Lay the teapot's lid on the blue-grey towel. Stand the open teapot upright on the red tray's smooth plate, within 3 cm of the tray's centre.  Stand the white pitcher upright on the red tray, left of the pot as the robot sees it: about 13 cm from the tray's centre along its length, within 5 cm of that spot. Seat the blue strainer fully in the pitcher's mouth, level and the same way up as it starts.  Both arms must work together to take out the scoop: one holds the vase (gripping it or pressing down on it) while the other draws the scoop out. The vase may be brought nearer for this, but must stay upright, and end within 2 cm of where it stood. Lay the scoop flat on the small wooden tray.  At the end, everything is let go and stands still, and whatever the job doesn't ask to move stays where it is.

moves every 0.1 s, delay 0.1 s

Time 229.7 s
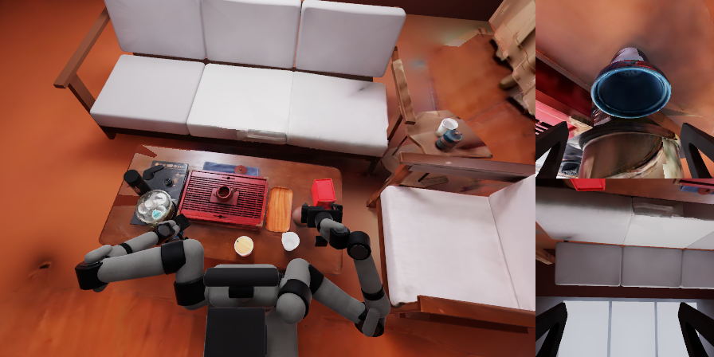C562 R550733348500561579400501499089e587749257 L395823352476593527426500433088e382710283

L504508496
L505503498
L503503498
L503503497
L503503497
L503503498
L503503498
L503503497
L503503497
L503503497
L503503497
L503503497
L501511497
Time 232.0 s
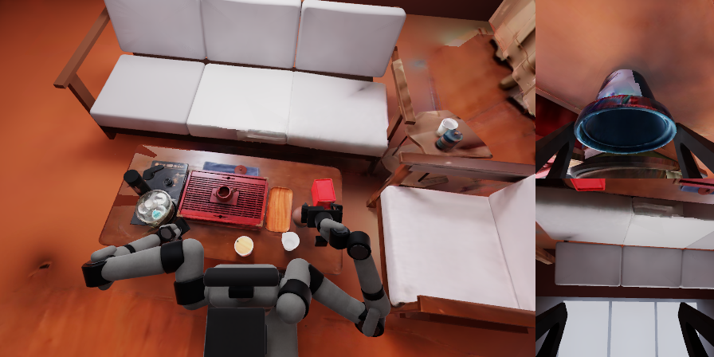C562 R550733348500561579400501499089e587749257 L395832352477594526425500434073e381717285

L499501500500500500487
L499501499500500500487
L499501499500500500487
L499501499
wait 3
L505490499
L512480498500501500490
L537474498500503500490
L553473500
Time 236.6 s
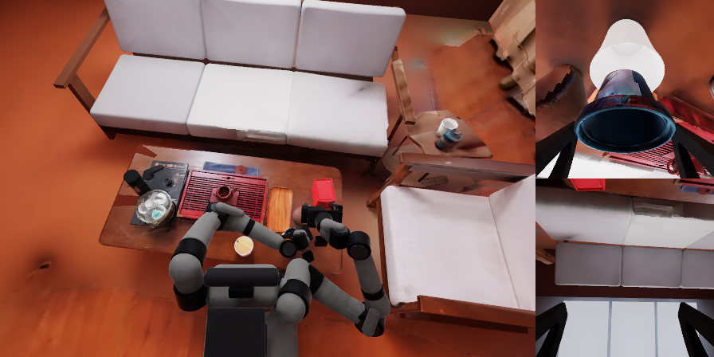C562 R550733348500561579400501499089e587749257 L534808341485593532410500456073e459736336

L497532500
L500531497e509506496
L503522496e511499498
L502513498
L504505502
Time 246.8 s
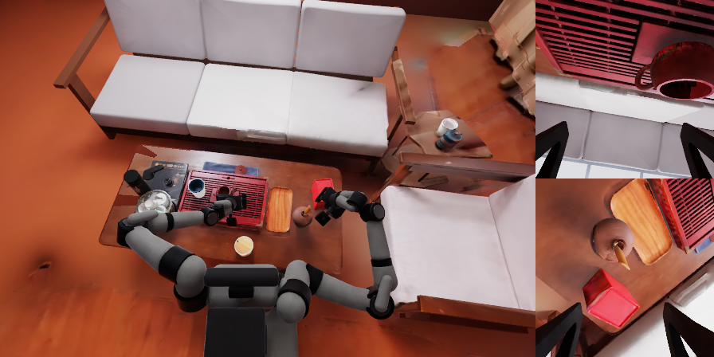C562 R561764361464592517433462564062e593743271 L473803385517570570402514510088e401717316

R508522510481511515500 L560507472511516498500
R508522510481511515495 L561508470510516498500
R508521511481511516500 L560508471510516499500
R508522511481511516500 L557508472511516499500e522533513
R508521512482512516500 L558508471511516499500e524534512
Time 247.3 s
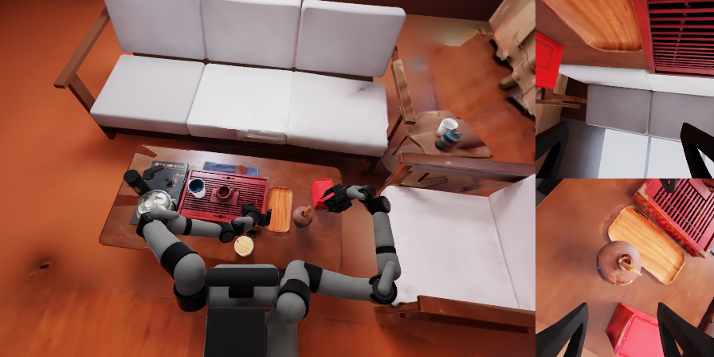C562 R566776366438578495460474588055e595736282 L508804371544550574411511545088e413730325

R509520512482512515500 L557510470510515499500
R509520512481511515500 L558508470511516499500
R504519511483510514500e495462544 L554508472510515499500
R500520509485508512500e491468544 L550508477510514499500
R496507509490506508500e491479532 L536509487507510500500e535504510
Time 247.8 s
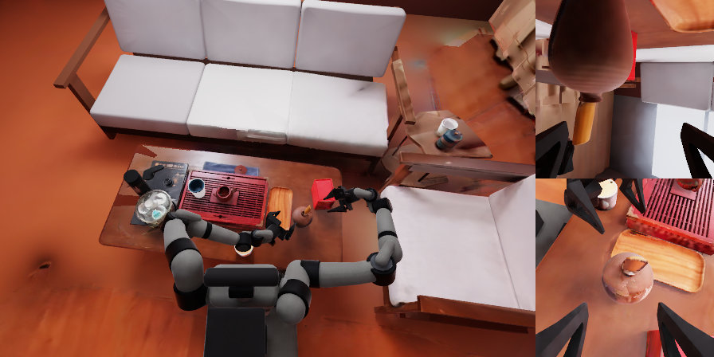C562 R568788369418556487481496598055e594729294 L533805362562535570425502566089e425740330

R495501509494504504500 L524510494504507501500e530497509
R495503500496501502500 L511503500502503500500
R499504498 L503499503
R500503499 L498502500
L498503500
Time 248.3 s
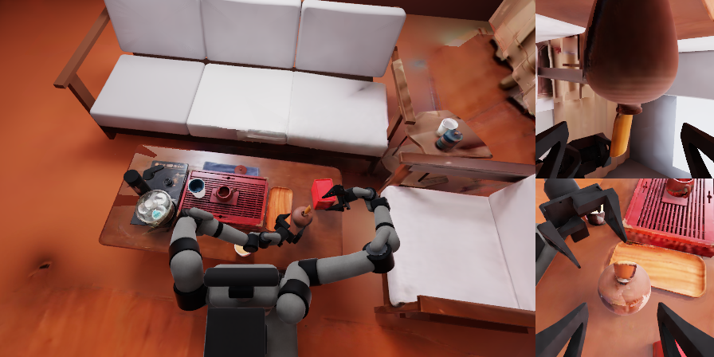C562 R567787372416553487485499599055e592724300 L540807360567533567429500571089e433742332

L498503500
L498502500
L498502500
L498502500
L499502500
L498502500
L499502500
L499502500
L498502500
R493505499 L504504506
R485509499 L509505513
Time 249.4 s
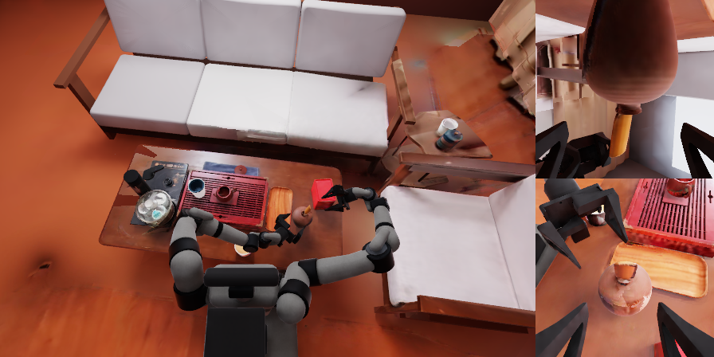C562 R566788372416553488485499599055e592724301 L540808361567533567429500571089e435742333

R473517497501499500491 L518506522
R467523496501499500491e495493511 L526507524e528502504
R470521494500499500495e495492513 L522511519e528502503
R477514495 L519509511
R484508498 L512511505
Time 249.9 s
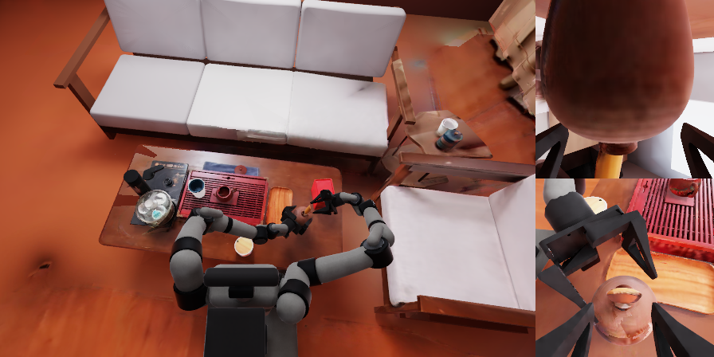C562 R553797370416552488486500599046e591723304 L549811372566533567429499570089e443744334

R487507498 L506514502
R492504498 L504508500
R495501498e498497504 L501504499
Re498496504
hold
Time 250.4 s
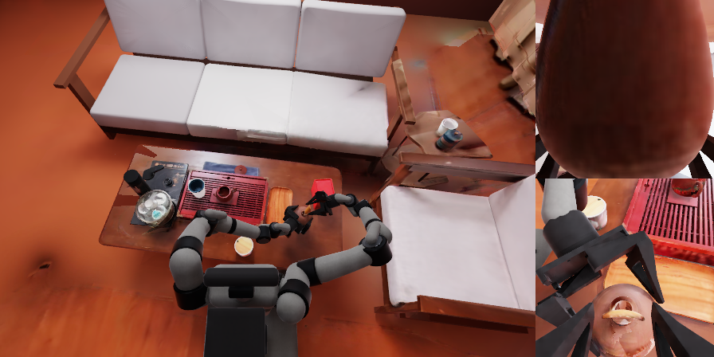C562 R550799369416553487485501599046e590722305 L551814373566533567429500570089e446746333

R498497501
R499497501
R499498501
R499498501
R499498501
R499498501
R499498501
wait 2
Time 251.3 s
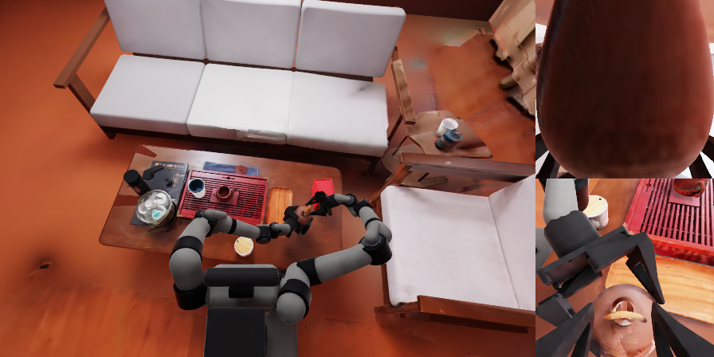C562 R550799370416553487485500599046e590722306 L551814373566533567429500570089e446746333

R499499500501500500468 L500500500500500500483
R499499500500500500468 L500500500500500500483
R500499500500499500482 L500500501500500501487
R500500499500499500488 L500500501500500500487
R499500499500500500488 L500499500500500500487
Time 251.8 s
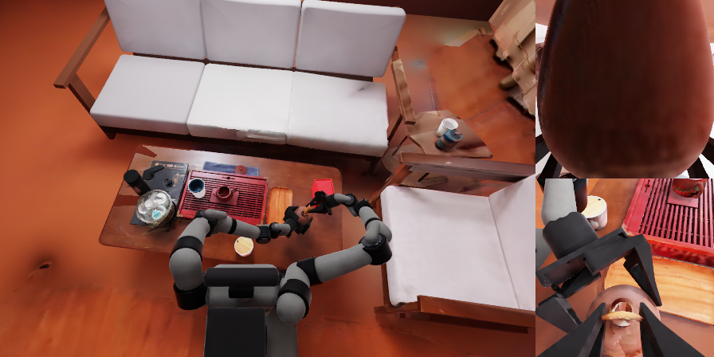C562 R550799370416553487485500599026e590721305 L551814373566533567429500570085e446746333

R500499500500500500488
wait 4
R500490500
R500480500
R500466500
R501459500
R500451502
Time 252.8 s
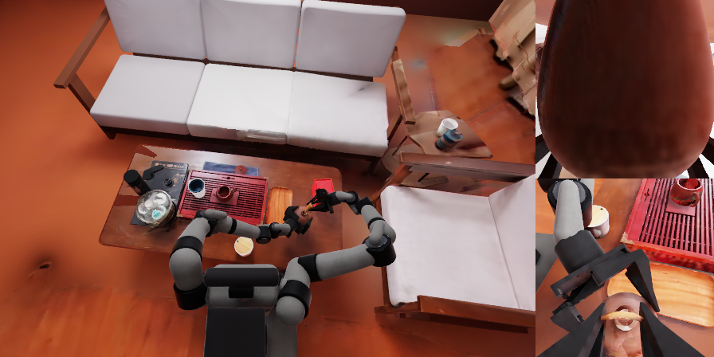C562 R550788369416552487486501599026e590714303 L551814373566533567429500570085e446746333

R500447502
R499446502
R499447503
R498459502
R499472501
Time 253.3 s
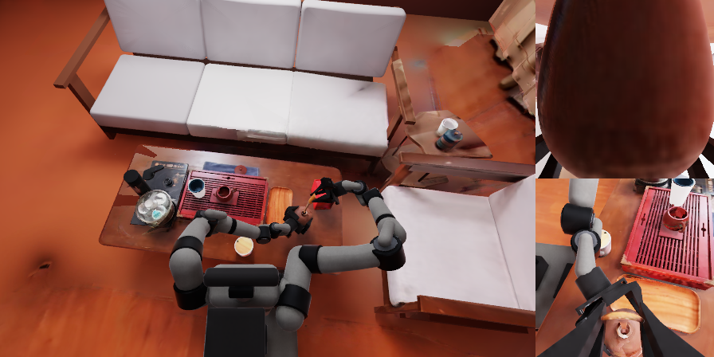C562 R550764370416553488485498599026e589700298 L551814373566533567429500570085e446746333

R499487499e499494495
R500498498
R499501498
R499502498
R499502498
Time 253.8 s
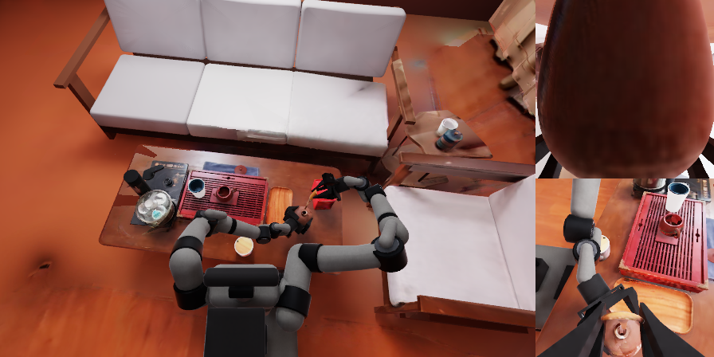C562 R550761370416553488485499599026e589696296 L551814373566533567429500570085e446746333

R499502498
R499502498
R499502498
R499502498
R499501498
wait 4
L500500500500500500514
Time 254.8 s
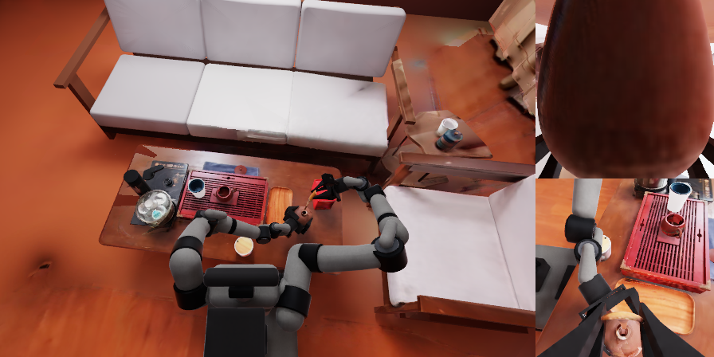C562 R550761370416553487485499599026e589696296 L551814373566533567429500570085e446746333

L500500500500500500505
hold
hold
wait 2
L500496499
L499491499
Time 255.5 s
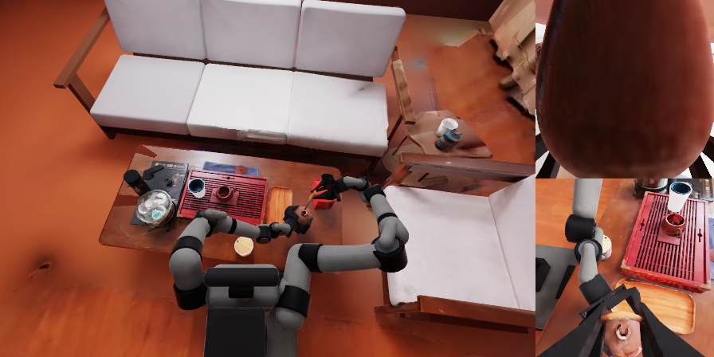C562 R550761370416553487485499599026e589697297 L551813372567533567429500571088e445745333

R495504504503497497490 L490487491
R490509507506495494490 L479488486
R483518512511490490490 L459489482494496504500
R481527512514487486490 L443486482488492506500e459460501
R481532509515485485490 L432486493485490508500
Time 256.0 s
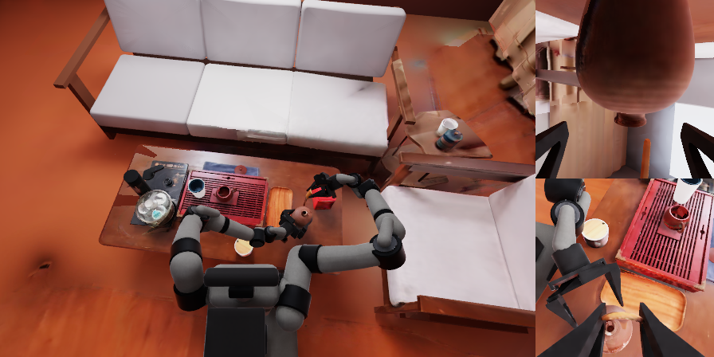C562 R544766374426566486471487595026e588699300 L540805362564541565427506568089e435735333

R482536505514485484490 L427491503485489509500
R481537500515484484490 L426492504485489509500
R482536497515484484490 L428490500484489508500
R483535495515484485490 L429489497484490507500e452462467
R485535494515485484490 L428489498485490507500e454464461
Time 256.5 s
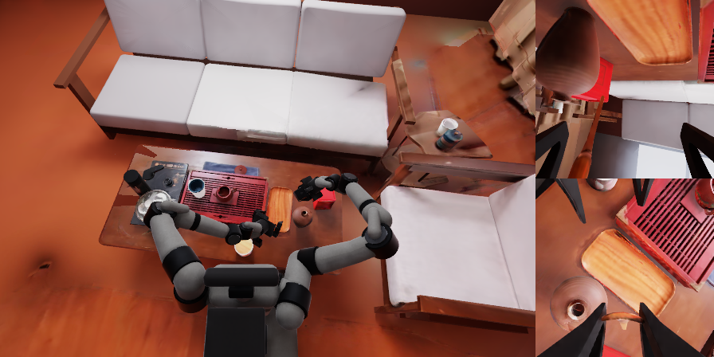C562 R536784375453588492441475577026e585700306 L505800360545567559415512551089e413713324

R485535492515485484490 L428488498484488507500
R485534492515484484490e499507505 L429486498484488507500
R485534493515484485490e499509507 L436485500486490506500
R484535493515485485490 L440487500487491506500
R483536493515484485490 L457490500491493504500
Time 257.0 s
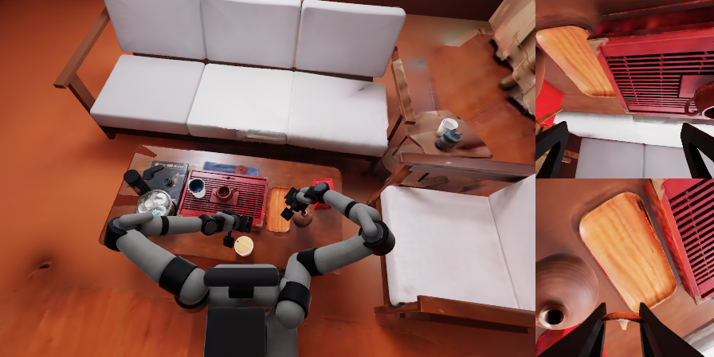C562 R530801372481598511417478551026e583702311 L472795356527587542406514532089e399698306

R482535493515483485490 L470492502495495502500e491492480
R483536494514484484490 L484496502497497501500e494499490
R481537494514484484490e484519526 L493499502
R485536494513485485490e483523525 L497504498
R489536492511486486490 L498504498
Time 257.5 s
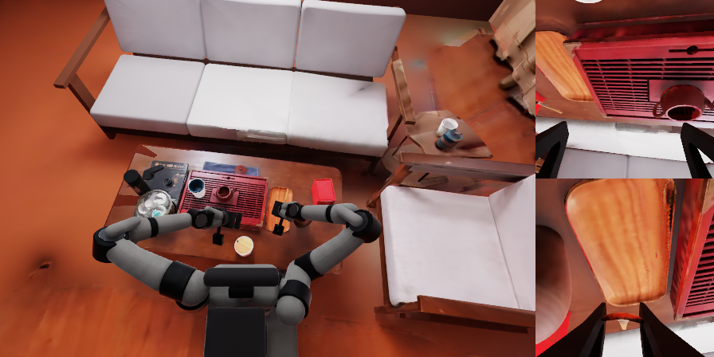C562 R522817372501593537403493522026e576707320 L465792357524589540405513527089e396694299

R492527493507490490490 L499503498
R493518495505492494490 L499503499
R497509497502496497490 L498503499
R499504498e501506500 L499503499
R499502498e503505498 L499502499
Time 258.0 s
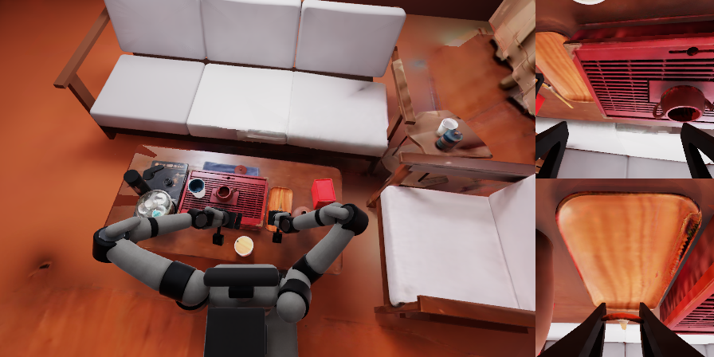C562 R521825371507589546401502511026e571713327 L465793357524589540405513527089e396694299

R498502499 L499502499
R498501500 L498502499
R498501500 L498502499
R498500500 L498503499
R498500500 L498503499
R498500500 L498502499
R498500500 L498502499
L498503499
L498503499
L498503499
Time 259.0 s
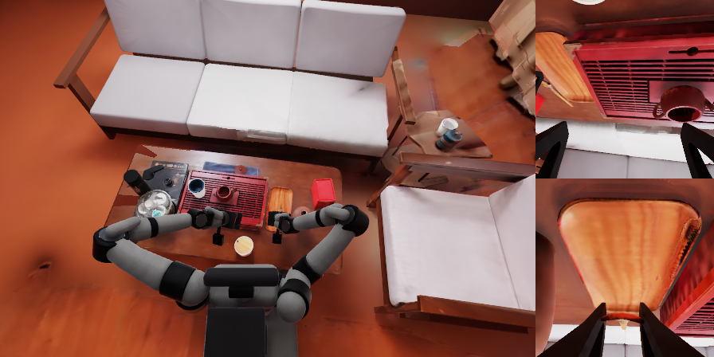C562 R520825370507589545401502511026e571715327 L465793357524589540405513527089e396694299

L498502499
L499502499
L499502499
R499509502 L499502499
R498517503 L499502499
R497524501 L499502499
R495525499
R496518500
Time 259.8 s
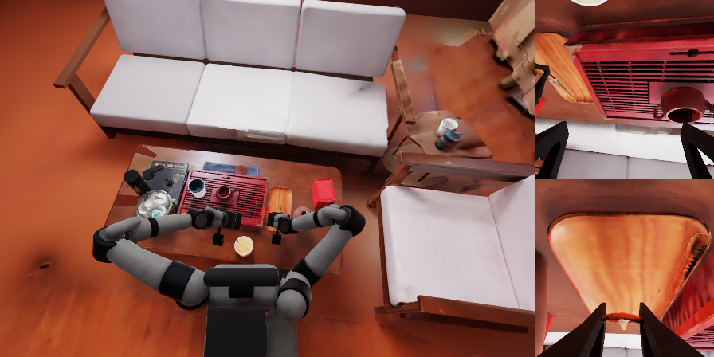C562 R520833371508589545401503512026e570719328 L465793357524589539405514527089e396694299

R496512499e495509504
R497506501e495504504
R498504502
R499502501
hold
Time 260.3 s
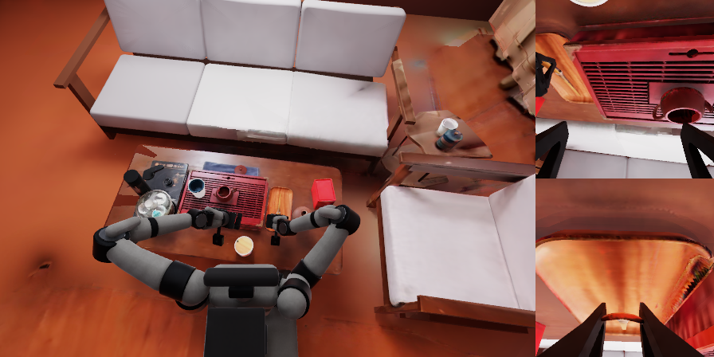C562 R519836371507589545401502510026e568722330 L465793357524589539405514527089e396694299

hold
hold
hold
hold
hold
hold
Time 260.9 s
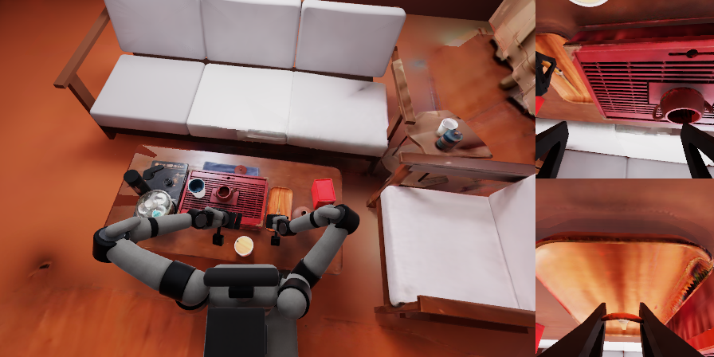C562 R519837371507589545401502510026e568722330 L465793357524589539405514527089e396694299

R500500500500500500524
R500500500500500500524
R500500500500500500518
hold
hold
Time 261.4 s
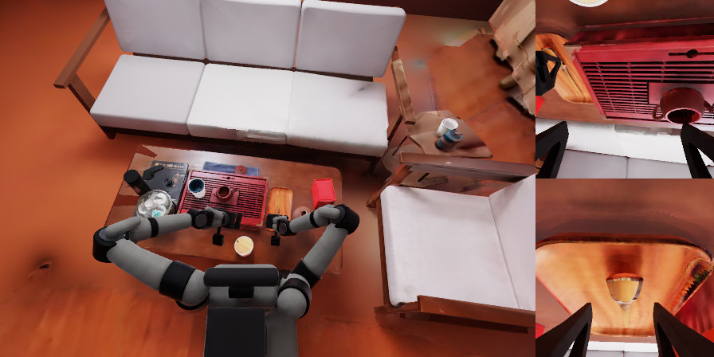C562 R519837371507589545401502511049e568722330 L465793357524589539405514527089e396694299

hold
hold
R499489497
R499478495
R498460495500500500521
R500448498501501500521e520468478
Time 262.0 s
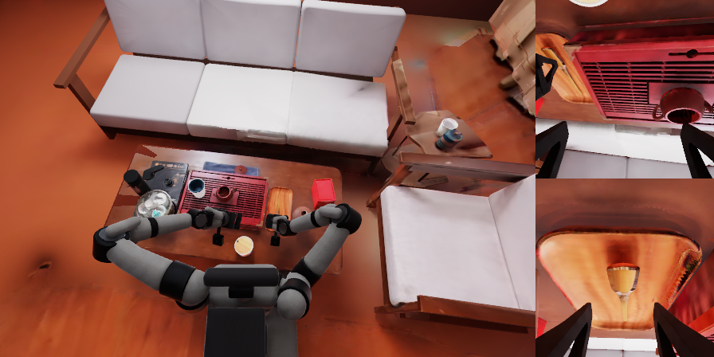C562 R519830369507589544401502511058e571719327 L465793357524589539405514527089e396694299

R498454501501500500512e535494465
R499468502
R501487499
R501497498
hold
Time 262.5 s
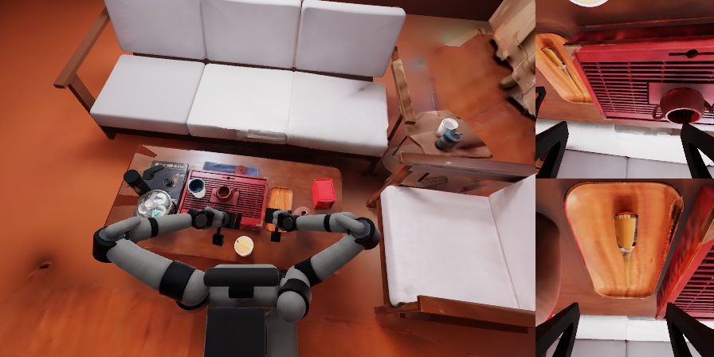C562 R519816369507589545401502512069e581717317 L465793357524589539405514527089e396694299

hold
hold
hold
hold
hold
